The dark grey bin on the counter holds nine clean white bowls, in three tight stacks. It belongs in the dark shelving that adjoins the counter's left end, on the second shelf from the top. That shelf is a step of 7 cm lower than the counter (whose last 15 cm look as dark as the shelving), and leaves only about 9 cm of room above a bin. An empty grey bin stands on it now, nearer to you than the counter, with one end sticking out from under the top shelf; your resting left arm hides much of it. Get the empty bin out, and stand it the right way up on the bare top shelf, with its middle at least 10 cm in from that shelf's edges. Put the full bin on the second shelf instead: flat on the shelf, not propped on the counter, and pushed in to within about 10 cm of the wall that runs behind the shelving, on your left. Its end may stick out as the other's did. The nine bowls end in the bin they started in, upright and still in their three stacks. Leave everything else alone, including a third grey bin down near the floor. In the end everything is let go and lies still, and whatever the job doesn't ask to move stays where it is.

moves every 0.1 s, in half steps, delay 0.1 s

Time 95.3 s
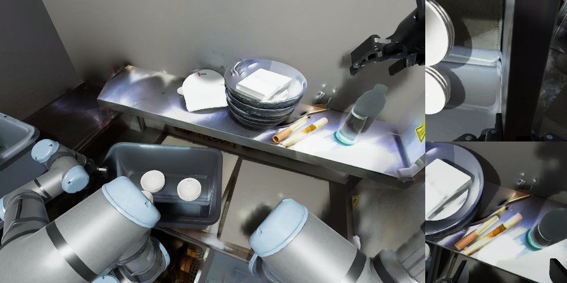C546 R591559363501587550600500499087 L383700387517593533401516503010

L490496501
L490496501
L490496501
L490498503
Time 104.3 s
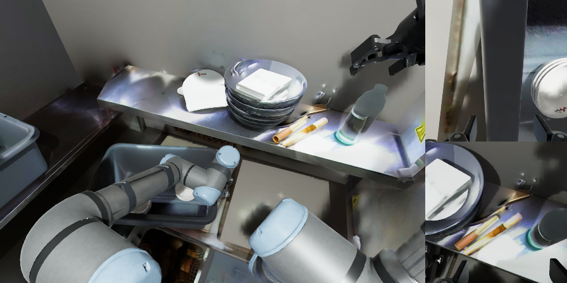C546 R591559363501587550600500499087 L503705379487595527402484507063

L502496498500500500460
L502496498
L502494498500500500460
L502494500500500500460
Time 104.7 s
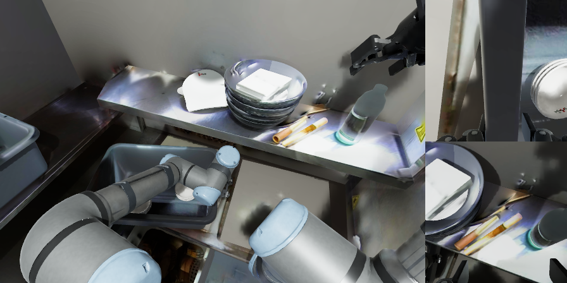C546 R591559363501587550600500499087 L503705379487595527402484507025

L502494500500500500474
L502494500500500500476
L502494500500500500482
L502494500502500500490
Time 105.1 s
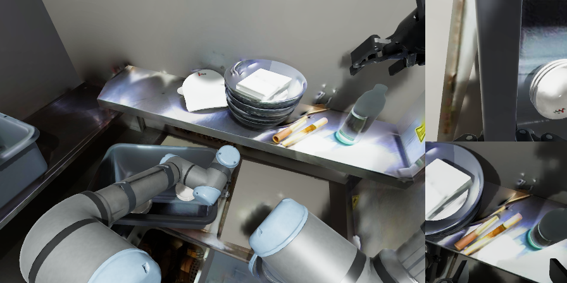C546 R591559363501587550600500499087 L503705379486595526402484507009

L490492501502500500490
L480490502502500498490
L468488504
L462486506
L458488507
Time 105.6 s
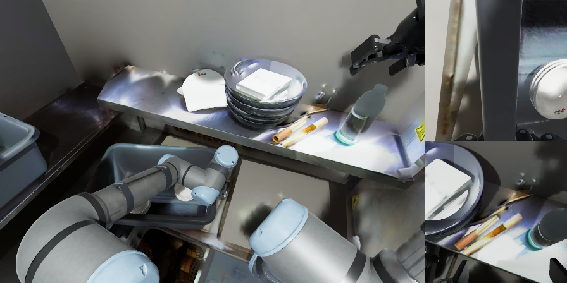C546 R591559363501587550600500499087 L501704379487596526402484507010

L456490507
L455490507
L452492505
L452492505
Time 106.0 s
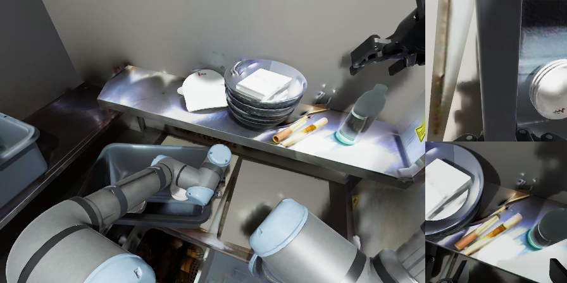C546 R591559363501587550600500499087 L496704379487596526401485507010

L450492506
L458492505
L458492507
L456492507
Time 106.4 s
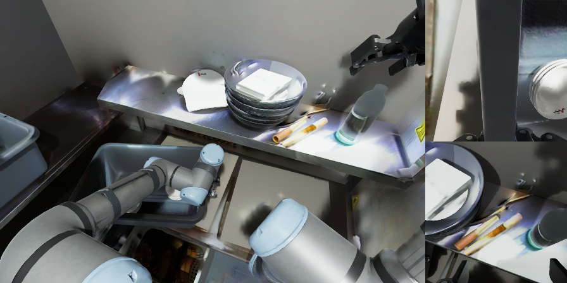C546 R591559363501587550600500499087 L490704379487596526401485507010

L455494507
L452494505
L450494506
L450494506
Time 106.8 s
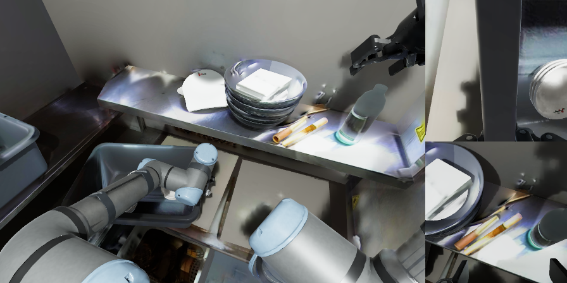C546 R591559363501587550600500499087 L485704380487596526401485507010

L450492506
L450492506
L450492506
L450494506
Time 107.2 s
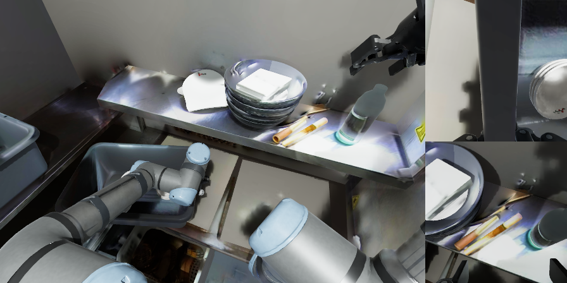C546 R591559363501587550600500499087 L479704380487596526401485507010

L450494506
L450494506
L450494506
L450492506
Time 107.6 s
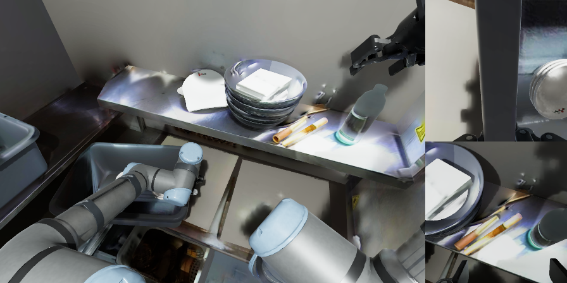C546 R591559363501587550600500499087 L473704380487596526401485507010

L450492506
L450492506
L450494506
L450494506
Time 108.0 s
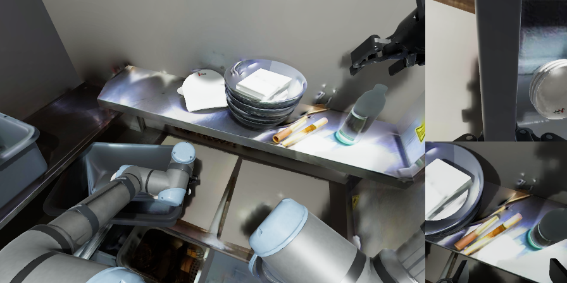C546 R591559363501587550600500499087 L467703381487596526401485507010

L451494508
L449494508
L448494506
L448494506
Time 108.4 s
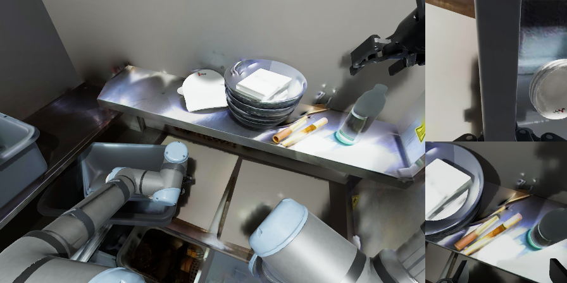C546 R591559363501587550600500499087 L461703381487596526401485507010

L448494506
L450494506
L450494506
L450492506
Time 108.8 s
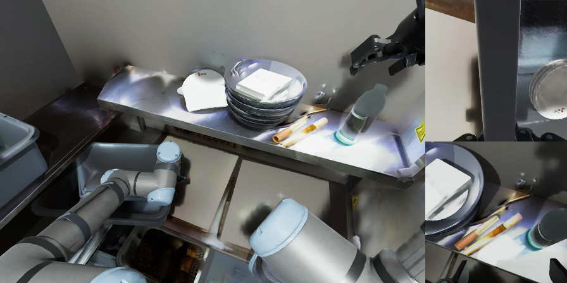C546 R591559363501587550600500499087 L455703382487596526401485507010

L450492506
L448492506
L449494508
L449494508
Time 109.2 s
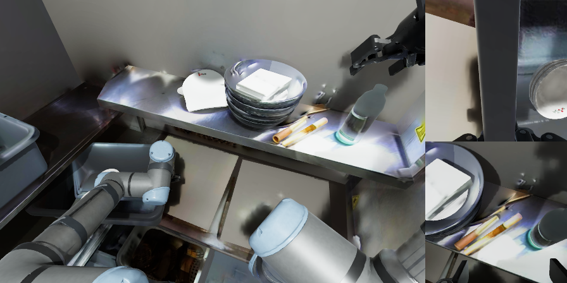C546 R591559363501587550600500499087 L449703382488596526401485507010

L449494508
L450494506
L450494506
L450494506
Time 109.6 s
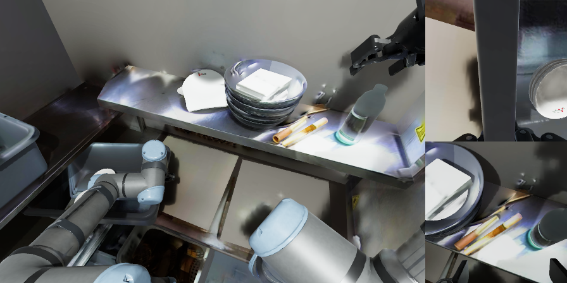C546 R591559363501587550600500499087 L443703383488596526401485507010

L448494506
L449494508
L449492508
L449492508
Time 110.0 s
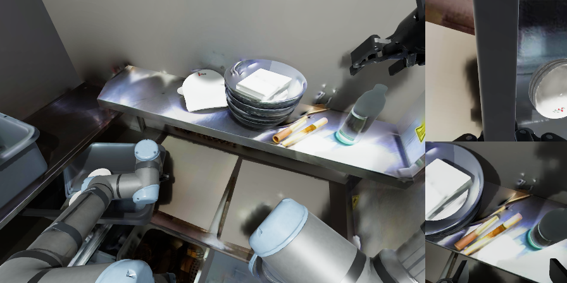C546 R591559363501587550600500499087 L437703383488596526401485507010

L448492506
L450494506
L450494506
L450494506
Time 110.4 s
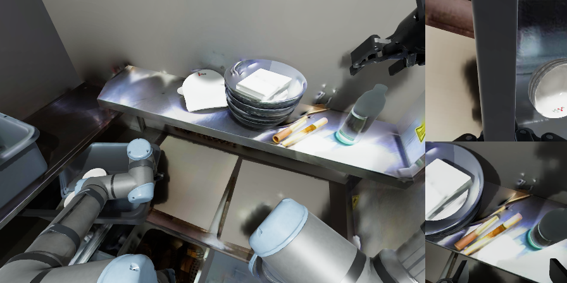C546 R591559363501587550600500499087 L432702384488596527401485507010

L448494506
L448494506
L448494506
L448492506
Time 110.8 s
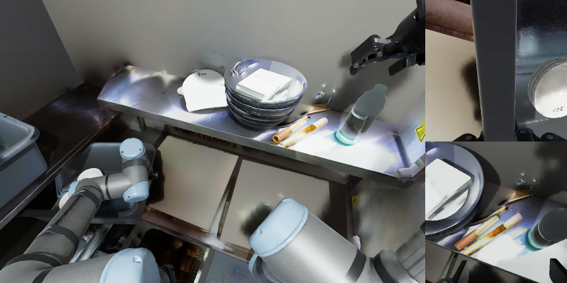C546 R591559363501587550600500499087 L426702384488596527401485507010

L450492506
L454492505
L456492507
L462490506
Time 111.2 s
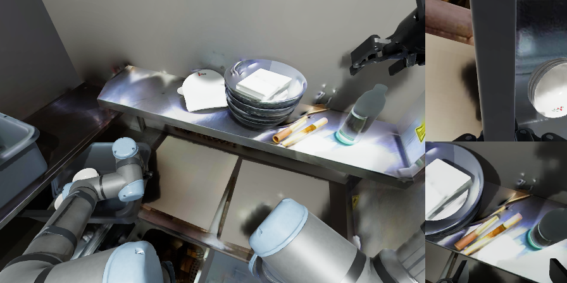C546 R591559363501587550600500499087 L420702384488596527401485507011

L464490506
L466490506500502500490
L468488506
L466484506500500498490
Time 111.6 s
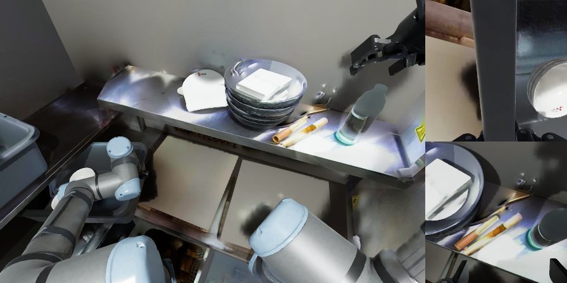C546 R591559363501587550600500499087 L416701385488596526401486508011

L462482506502500496490
L460474506501500494490
L460470506501500494490
L464468506501500494490
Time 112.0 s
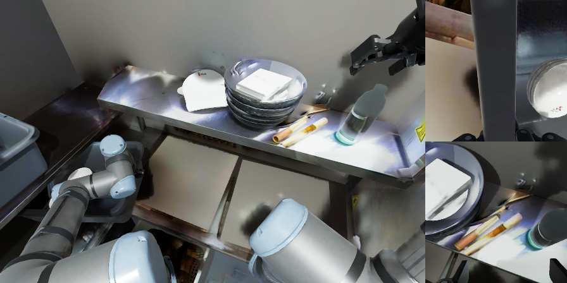C546 R591559363501587550600500499087 L412700385490596526401488508011

L464466506501500494490
L464464506501500494490
L466464506501500494490
L466462506501500494490
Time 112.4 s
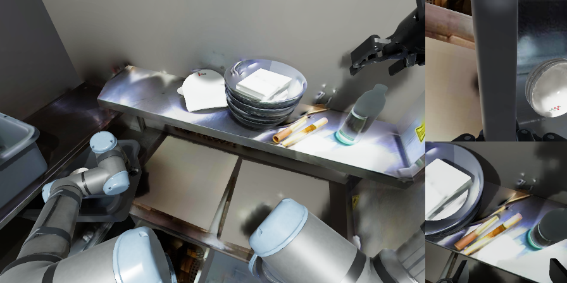C546 R591559363501587550600500499087 L408697386493596526401491508013

L464462506501500492490
L466464506501500494490
L466462506499500492490
L464462506499500494490
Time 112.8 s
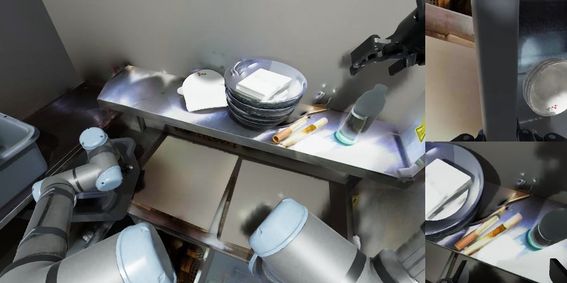C546 R591559363501587550600500499087 L405693386497597526400495508014

L466464506499500494490
L462472502
L460482498
L455490497
